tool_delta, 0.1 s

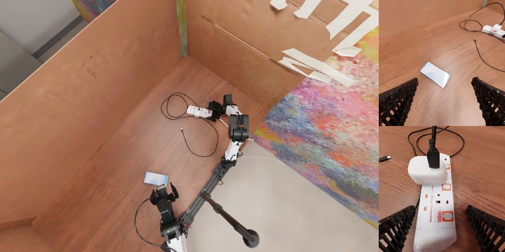R 144 1282 478, -68 71 18, 24 -2 97, 93. L -144 1120 -39, -29 63 72, 93 0 37, 97. Camera 1314, 1 96 28, 100 -1 0

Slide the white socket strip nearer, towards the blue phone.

R497491508502499504499 L500500500
